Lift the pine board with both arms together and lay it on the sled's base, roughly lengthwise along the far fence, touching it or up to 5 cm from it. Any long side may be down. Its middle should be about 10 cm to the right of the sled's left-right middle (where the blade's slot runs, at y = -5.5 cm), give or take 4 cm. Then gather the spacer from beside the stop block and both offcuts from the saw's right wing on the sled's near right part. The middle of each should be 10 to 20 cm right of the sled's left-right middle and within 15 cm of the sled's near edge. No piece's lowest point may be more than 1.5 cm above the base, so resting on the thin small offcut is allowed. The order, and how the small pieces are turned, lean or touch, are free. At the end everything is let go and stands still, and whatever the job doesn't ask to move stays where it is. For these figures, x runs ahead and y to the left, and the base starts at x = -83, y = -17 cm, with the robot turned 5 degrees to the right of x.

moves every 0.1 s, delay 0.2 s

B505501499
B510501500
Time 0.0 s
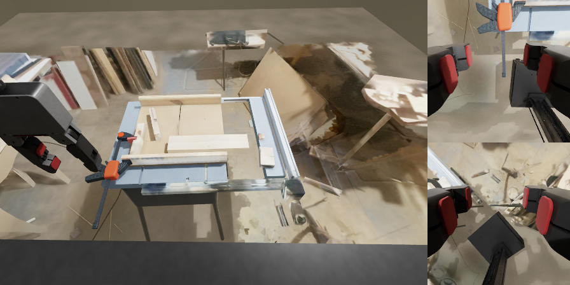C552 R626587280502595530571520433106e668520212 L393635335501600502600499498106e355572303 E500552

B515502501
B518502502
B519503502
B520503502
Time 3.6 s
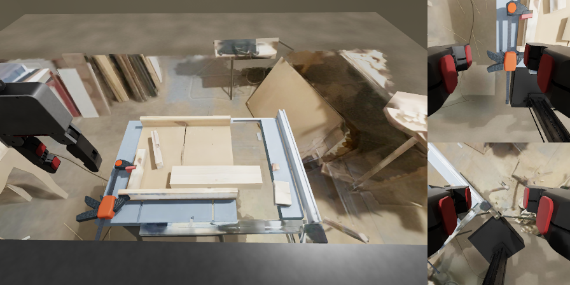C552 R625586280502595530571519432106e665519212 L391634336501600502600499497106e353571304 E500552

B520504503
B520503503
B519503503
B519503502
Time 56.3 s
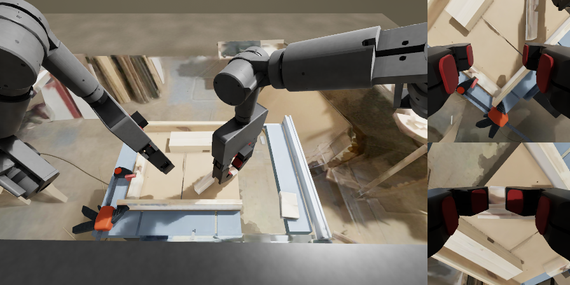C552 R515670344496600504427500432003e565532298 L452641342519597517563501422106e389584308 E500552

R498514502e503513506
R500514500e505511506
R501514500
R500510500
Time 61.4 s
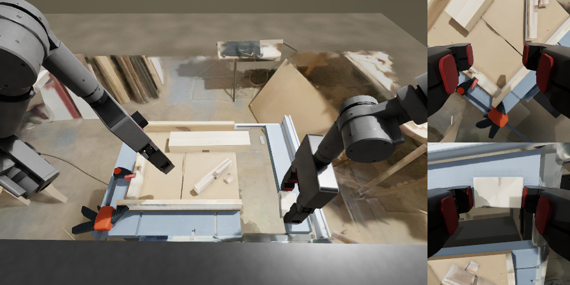C552 R566682318499600500487500401105e607518298 L452641342519597517563501422106e389584308 E500552

R500503499500500500460
R500500499500500500460
R500499501500500500460
R500500500500500500460
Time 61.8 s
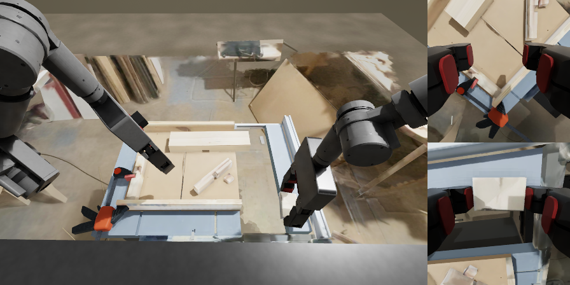C552 R566683318499600500487500401076e606519299 L452641342519597517563501422106e389584308 E500552

R500500500500500500460
R500500500500500500460
hold
R500495500
R500490500
R490481502500504500490
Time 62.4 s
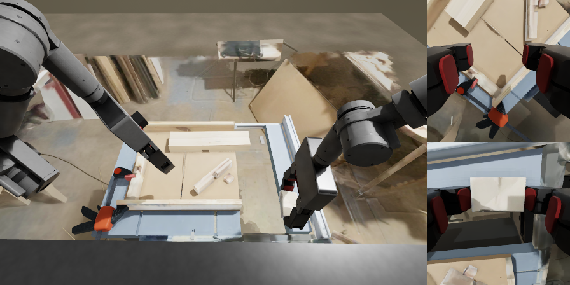C552 R566682318499600500487500401076e606518298 L452641342519597517563501422106e389584308 E500552

R481474504500507500490
R466470507500513500490
R456469508500517500490
R450469507500518500490
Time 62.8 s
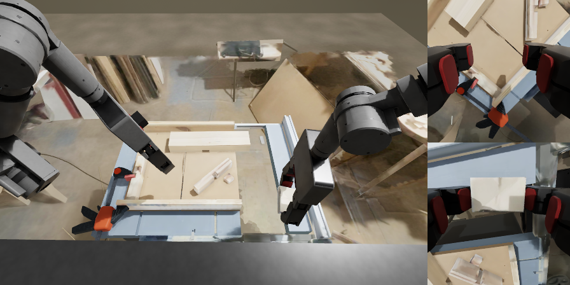C552 R559673320500600500476500403076e602515297 L452641342519597517563501422106e389584308 E500552

R451469507500518500490
R457473506500516500490
R463477505500514500490
R480488502499507500490
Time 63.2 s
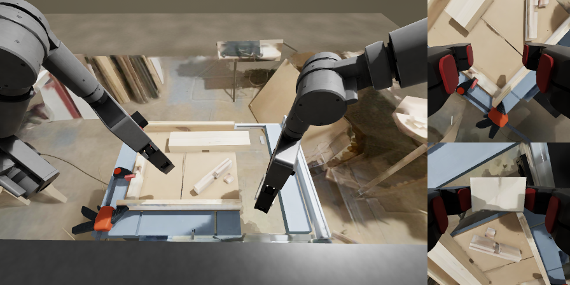C552 R537659324499600501450500413076e590513296 L452641342519597517563501422106e389584307 E500552

R495497499
hold
hold
hold
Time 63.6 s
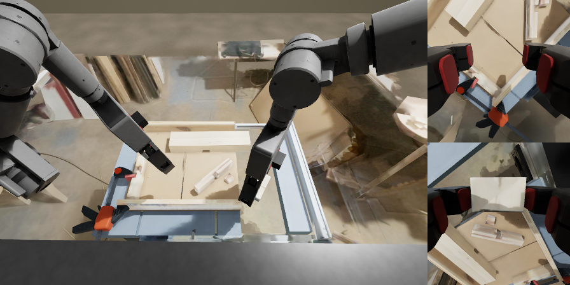C552 R533657325499600500447500415076e585513295 L452641342519597517563501422106e389584308 E500552

R494502501500508500490
R489504502500517500490
R487504502500519500490
R487504502500519500490
R487504502500519500490
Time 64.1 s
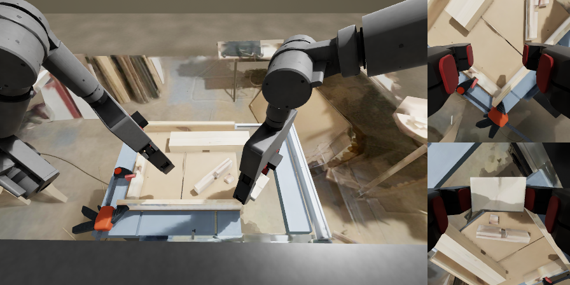C552 R530658326499600500432499427076e582514294 L452641342519597517563501422106e389584308 E500552

R487505502500519500490
R487505502500518500490
R487505502500518499490e489511503
R487505501500519499490e491512504
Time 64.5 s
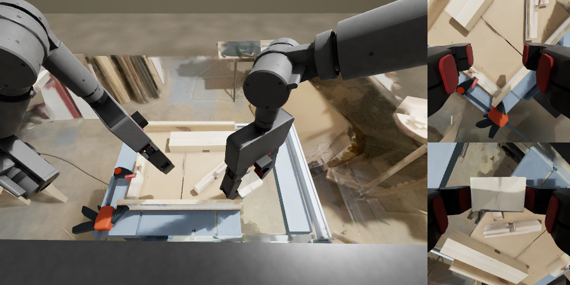C552 R525660327499600501414499449076e576516294 L452641342519597517563501422106e389584308 E500552

R488505502500519500490
R488504502500519500490
R487505502500519500490
R489506501500519500490
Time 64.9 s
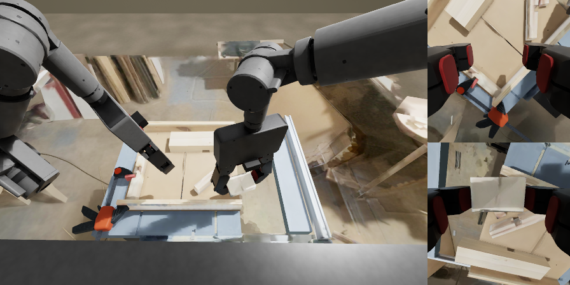C552 R519662328499600501402500479076e570520294 L452641342519597517563501422106e389584308 E500552

R491507501500518500490
R492509501500512500490e497513505
R493511500500506500490e500514508
R497513500
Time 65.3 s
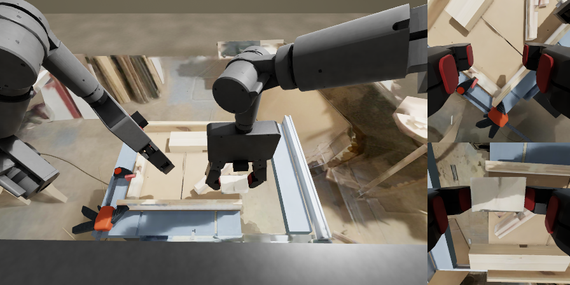C552 R515665329500600501400500501076e566524294 L452641342519597517563501422106e389584308 E500552

R499513500
R499514500
R500514500
R500514500e505513508
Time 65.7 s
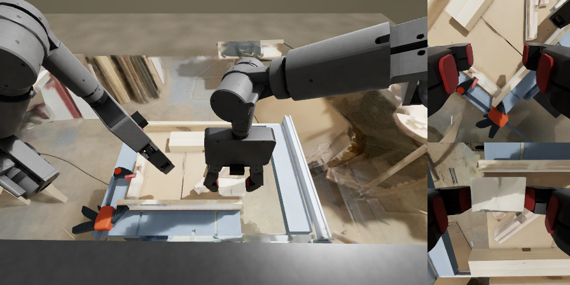C552 R515671329500600500400500502076e566529297 L452641342519597517563501422106e389584308 E500552

R500513500e506515509
R500513500
R500514500
R500510500
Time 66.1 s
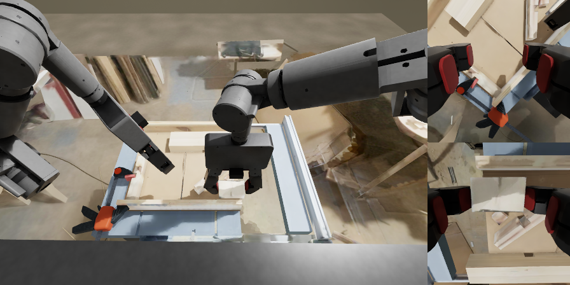C552 R515677329500600501400500502076e567533299 L452641342519597517563501422106e389584308 E500552

R500505500
R500501500500500500540e506506505
R500498501500500500540e507506506
R500498501500500500540
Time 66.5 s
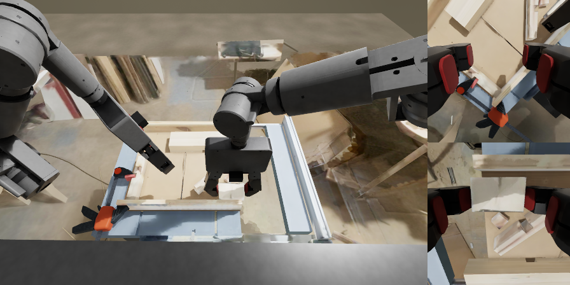C552 R515678329500600501400500502091e567535300 L452641342519597517563501422106e389584308 E500552

R500498500
R500494500
R500489500500500500511
R501478501
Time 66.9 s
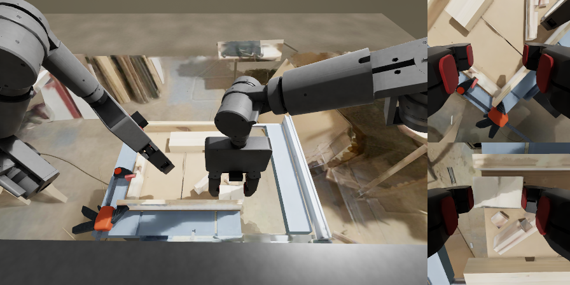C552 R515678329500600500400500502106e569534300 L452641342519597517563501422106e389584308 E500552

R503470500
R519467501
R534467501
R543469504
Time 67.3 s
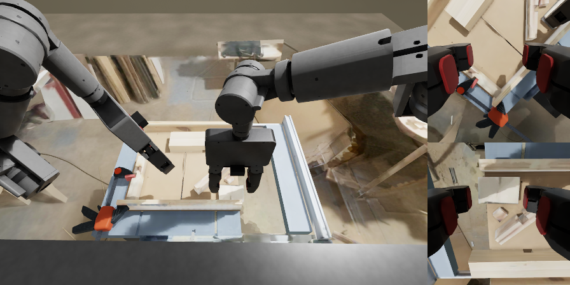C552 R519665328499600500400499501106e576526299 L452641342519597517563501422106e389584308 E500552

R545472503
R539477502
R533480502
R518489501
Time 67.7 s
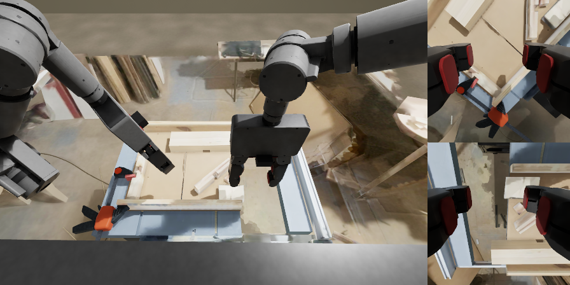C552 R536655329500600500400500502106e587517298 L452641342519597517563501422106e389584308 E500552

R506496501
hold
hold
hold
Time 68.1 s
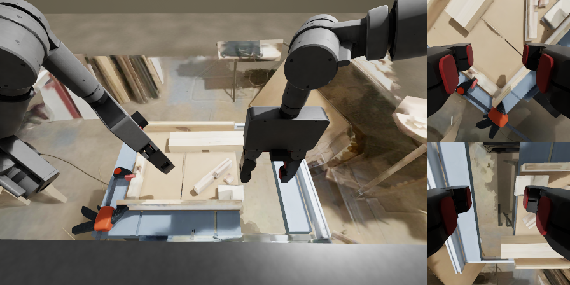C552 R540652329500600501400500502106e593514297 L452641342519597517563501422106e389584308 E500552

hold
hold
hold
hold
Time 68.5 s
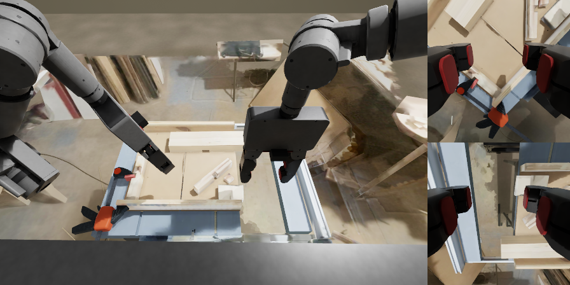C552 R540652329500600501400500502106e593514297 L452641342519597517563501422106e389584308 E500552

hold
hold
hold
hold
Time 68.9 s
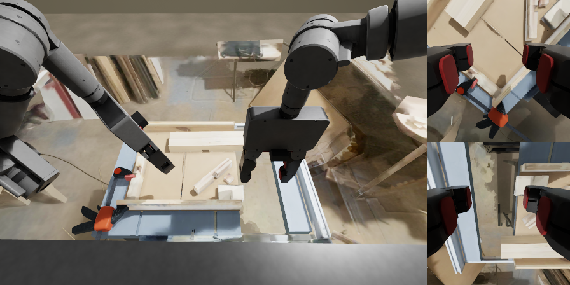C552 R540652329500600501400500502106e593514297 L452641342519597517563501422106e389584308 E500552

hold
hold
hold
hold
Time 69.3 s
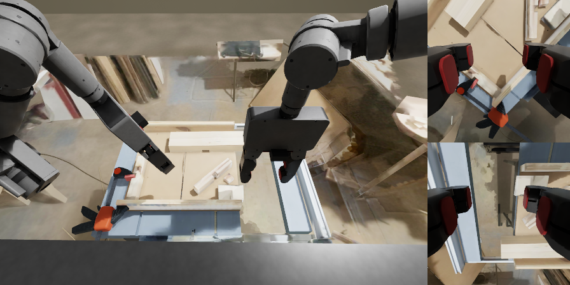C552 R540652329500600501400500502106e593514297 L452641342519597517563501422106e389584308 E500552

done
